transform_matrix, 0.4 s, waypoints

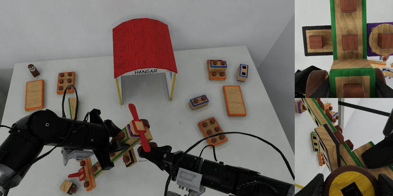R 198 11 212, 47 84 -28, -4 33 94, 51. L 237 75 224, 11 -64 -77, 98 21 -3, 31. Camera 31 36 772, 50 -6 -86, -11 -99 0
right matrix: -0.884 -0.036 0.467 0.198 0.431 0.331 0.840 0.011 -0.185 0.943 -0.277 0.212; gripper: 0.051
left matrix: -0.179 0.978 0.106 0.237 0.745 0.205 -0.635 0.075 -0.643 -0.035 -0.765 0.224; gripper: 0.031

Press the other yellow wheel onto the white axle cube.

right matrix: -0.883 -0.034 0.467 0.198 0.432 0.328 0.840 0.011 -0.182 0.944 -0.275 0.212; gripper: 0.011
left matrix: -0.175 0.981 0.088 0.235 0.748 0.191 -0.636 0.075 -0.640 -0.046 -0.767 0.224; gripper: 0.000
